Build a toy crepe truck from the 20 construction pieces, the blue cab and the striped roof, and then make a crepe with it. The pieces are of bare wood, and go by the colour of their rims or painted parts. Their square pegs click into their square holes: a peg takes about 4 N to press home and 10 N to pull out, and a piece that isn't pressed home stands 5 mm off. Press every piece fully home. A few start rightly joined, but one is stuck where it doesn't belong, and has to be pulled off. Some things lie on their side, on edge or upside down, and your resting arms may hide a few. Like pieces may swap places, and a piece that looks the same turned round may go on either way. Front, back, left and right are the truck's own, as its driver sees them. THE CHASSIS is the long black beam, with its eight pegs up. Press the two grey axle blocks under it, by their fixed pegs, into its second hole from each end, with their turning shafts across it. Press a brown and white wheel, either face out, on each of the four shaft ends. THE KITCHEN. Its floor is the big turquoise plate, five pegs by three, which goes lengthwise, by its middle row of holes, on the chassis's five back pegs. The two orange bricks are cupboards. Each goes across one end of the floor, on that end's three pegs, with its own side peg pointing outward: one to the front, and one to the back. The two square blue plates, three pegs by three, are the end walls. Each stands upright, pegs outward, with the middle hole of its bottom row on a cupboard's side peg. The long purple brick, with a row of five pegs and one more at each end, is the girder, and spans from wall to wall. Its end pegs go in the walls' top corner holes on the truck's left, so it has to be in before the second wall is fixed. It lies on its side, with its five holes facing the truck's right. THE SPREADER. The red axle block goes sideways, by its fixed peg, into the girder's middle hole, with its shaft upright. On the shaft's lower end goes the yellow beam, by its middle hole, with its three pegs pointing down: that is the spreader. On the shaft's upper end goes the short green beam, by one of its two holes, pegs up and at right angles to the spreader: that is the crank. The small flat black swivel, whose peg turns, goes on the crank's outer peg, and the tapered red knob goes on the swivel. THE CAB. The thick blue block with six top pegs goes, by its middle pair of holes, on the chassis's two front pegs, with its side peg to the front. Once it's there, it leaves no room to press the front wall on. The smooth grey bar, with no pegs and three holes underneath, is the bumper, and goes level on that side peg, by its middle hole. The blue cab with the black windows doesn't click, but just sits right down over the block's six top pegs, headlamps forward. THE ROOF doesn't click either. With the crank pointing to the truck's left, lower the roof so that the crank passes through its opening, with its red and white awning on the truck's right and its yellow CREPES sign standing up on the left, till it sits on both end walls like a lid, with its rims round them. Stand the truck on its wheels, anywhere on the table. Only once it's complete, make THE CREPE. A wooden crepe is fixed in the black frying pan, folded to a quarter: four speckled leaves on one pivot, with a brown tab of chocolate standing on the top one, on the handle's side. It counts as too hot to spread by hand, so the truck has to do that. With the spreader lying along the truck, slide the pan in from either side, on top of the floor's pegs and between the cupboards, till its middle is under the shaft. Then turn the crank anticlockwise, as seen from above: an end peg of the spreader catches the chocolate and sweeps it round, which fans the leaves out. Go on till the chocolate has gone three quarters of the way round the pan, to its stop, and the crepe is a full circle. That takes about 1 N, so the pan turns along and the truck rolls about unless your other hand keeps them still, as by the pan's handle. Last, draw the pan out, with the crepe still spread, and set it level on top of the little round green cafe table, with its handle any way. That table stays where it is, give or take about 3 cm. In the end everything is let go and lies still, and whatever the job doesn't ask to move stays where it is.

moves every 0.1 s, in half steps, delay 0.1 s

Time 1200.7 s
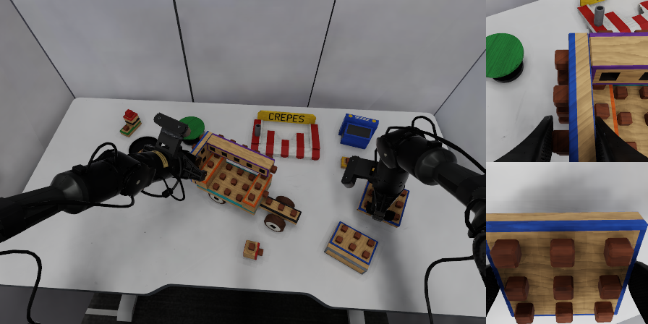C556 R580657328526596509542480589095 L472639349534570563586503450027

R485470565557498506490
R479466566557496508490
R471460562555494514490
R462456559555492516490
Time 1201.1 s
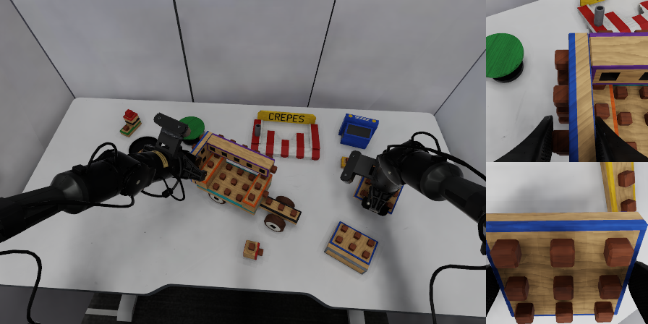C556 R579657337524591535542458581095 L472639349534570563586503450027

R452450552554488520490
R445448546552486524490
R437444537548484528490
R430442531546482531490
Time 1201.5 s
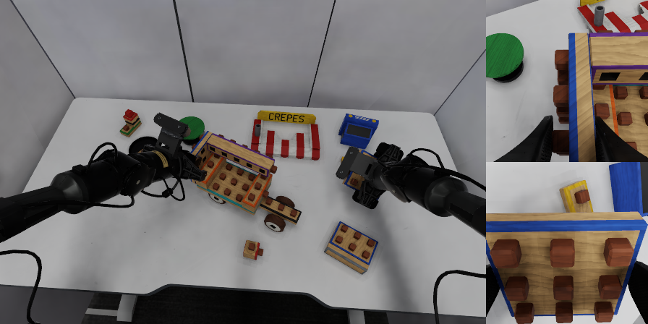C556 R573653344512581557542443571095 L472639349534570563586503450027

R423440520543480535490
R419438512541480537490
R416438500537478539490
R415436494533478540490
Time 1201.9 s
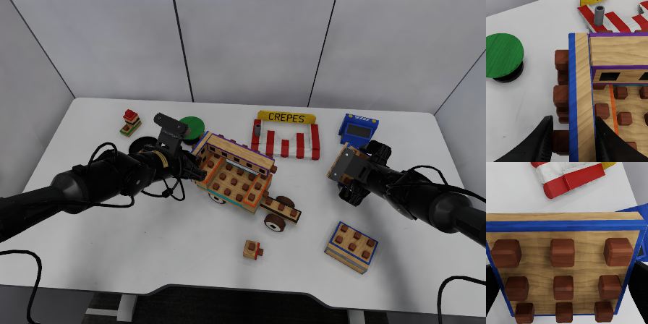C556 R561649346492569572546439564095 L472639349534570563586503450027

R414434482529476542490
R412434475527474542490
R413436466523474542490
R417436460519474543490
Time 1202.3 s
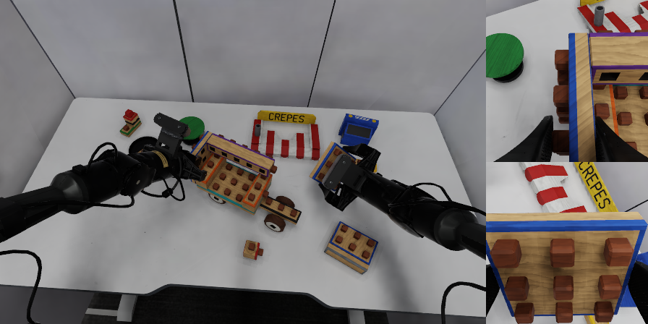C556 R548643342469556577550441563095 L472639349534570563586503450027

R440444472515480533490
R441444466512480531490
R441444456511478533490
R451448464510482529490
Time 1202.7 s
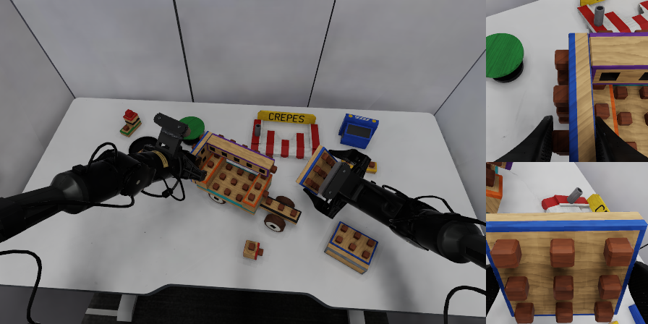C556 R538638336451546574553448567095 L472639349534570563586503450027

R451446458508480531490
R448444450507478534490
R457450457506482530490
R456448449504480530490
